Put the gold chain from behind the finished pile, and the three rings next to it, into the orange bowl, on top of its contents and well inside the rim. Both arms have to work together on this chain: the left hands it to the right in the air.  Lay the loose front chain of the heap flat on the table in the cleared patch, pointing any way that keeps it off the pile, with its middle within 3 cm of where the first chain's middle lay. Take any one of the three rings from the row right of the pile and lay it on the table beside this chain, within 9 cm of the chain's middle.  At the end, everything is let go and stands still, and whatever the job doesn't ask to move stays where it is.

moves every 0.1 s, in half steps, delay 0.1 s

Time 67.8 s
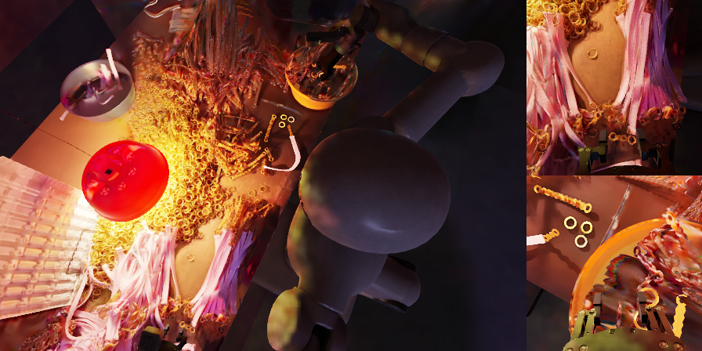C570 R553709430457590494488501599041e623626368 L438712210513582556598499479035e499623157

R458502446502490499500
R456502447502490499500
R456502447500492500500
R453504447501492502500
R453506447500490500500
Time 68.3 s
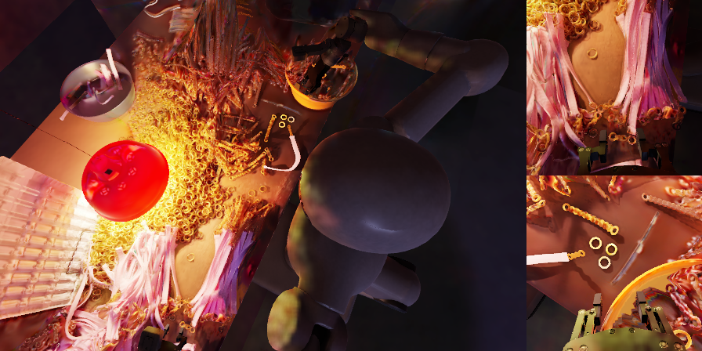C570 R541710416458590491480500598041e623625368 L438712210513582556598499479035e499623157

R453508447500490500500
R451510448500492500500
R452510445500492500500
R452508445501490502500
R452510445500490500500
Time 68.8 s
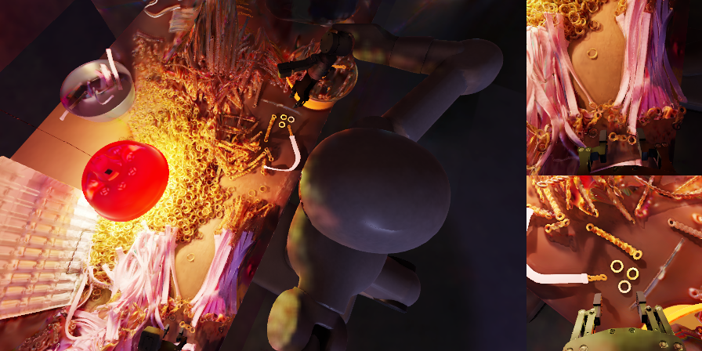C570 R530713402459590487472501596041e621626370 L438712210513582556598499479035e499623157

R452510445500490500500
R450508446500490500500
R453508447500492500500
R452510445501492502500
R452510445501490502500
